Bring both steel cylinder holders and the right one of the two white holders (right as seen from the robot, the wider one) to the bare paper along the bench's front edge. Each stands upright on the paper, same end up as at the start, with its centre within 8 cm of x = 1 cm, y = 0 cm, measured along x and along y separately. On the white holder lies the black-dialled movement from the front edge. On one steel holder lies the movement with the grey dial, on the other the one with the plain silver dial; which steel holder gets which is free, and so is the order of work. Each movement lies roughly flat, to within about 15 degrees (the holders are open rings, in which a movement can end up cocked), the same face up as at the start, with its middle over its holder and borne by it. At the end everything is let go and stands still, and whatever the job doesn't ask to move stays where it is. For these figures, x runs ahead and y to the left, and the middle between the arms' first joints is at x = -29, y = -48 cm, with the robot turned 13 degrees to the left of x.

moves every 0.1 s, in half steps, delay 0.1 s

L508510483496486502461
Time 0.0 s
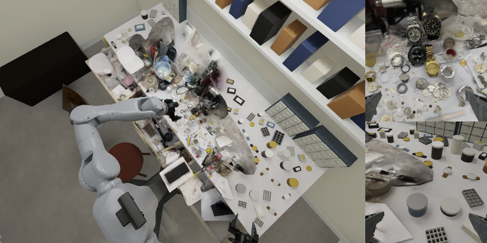C574 R585742192543554572587496451082e504667105 L499748341553582521538499407083e389689312

L516518465493470502461
L526522445489466502475
L528522443489466502493e543546500
L528524443489466502500e549544502
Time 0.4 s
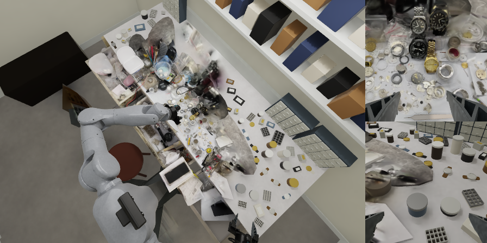C574 R585742192543554572587496451082e504667105 L501751335545585528558496418045e394697311

L526524445490466503500
L529522444489466502500
L529522442489466502500
L528524443489464502500
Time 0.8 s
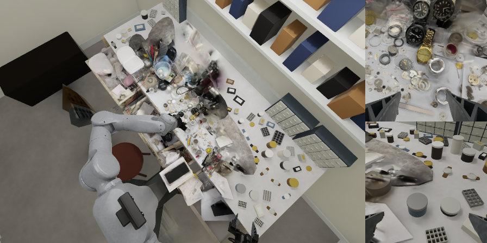C574 R585742192543554572587496451082e504667105 L505756326535588533578493438044e405706310

L528526443489464502500e565526494
L528524446489466502500e565488516
L526522449490466503500
L524520455492464504500
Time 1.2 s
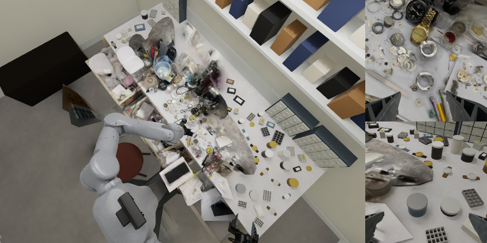C574 R585742192543554572587496451082e504667105 L509762315524591534592490462044e418710310

L524520455494466505500e583432532
L524518461495466506500
L526518459495466504500
L525520456493466502500
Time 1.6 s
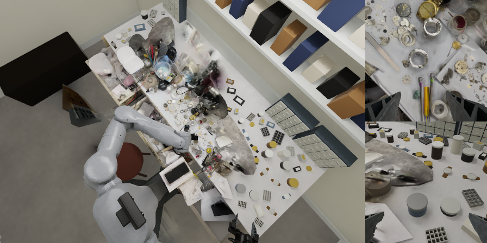C574 R585742192543554572587496451082e504667105 L513766305512594532599491490044e433699315

L522522454492466504500e574472491
L525520454492464504500e572476484
L525520456494464505500
L522520457492468504500
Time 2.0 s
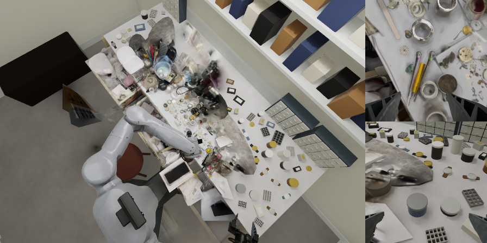C574 R585742192543554572587496451082e504667105 L517771296501596528598494518044e447695313

L519518462493472502500
L514516471496478502500
L508508483498488503500
L506506485496490502500e522480494
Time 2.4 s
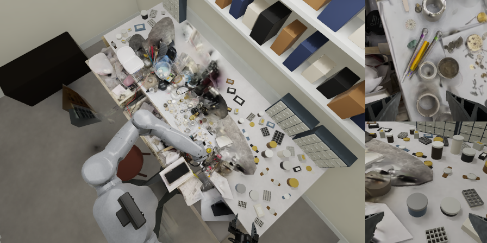C574 R585742192543554572587496451082e504667105 L521774289494597523593497536044e455695309

L506508485497488500500e522478494
L507506490500490500500
L506506489499492502500
L506506489499492502500
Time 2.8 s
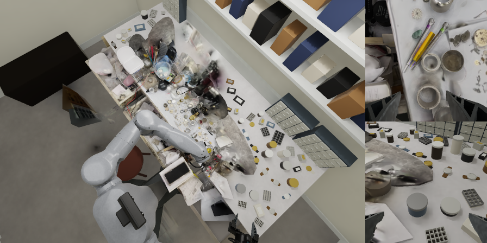C574 R585742192543554572587496451082e504667105 L522776287492598521590499543044e458693308

L505506486497492500500
L505504486497492500500
L504504488497492500500e512496494
L503504490
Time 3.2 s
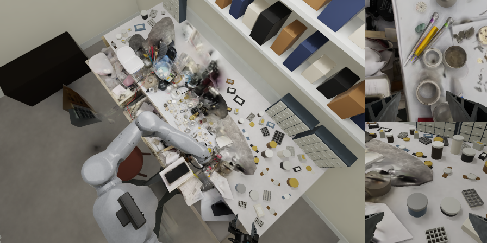C574 R585742192543554572587496451082e504667105 L522777285490598518588500548044e460694306

hold
hold
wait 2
L507514500498492499500
L514530501495482496500
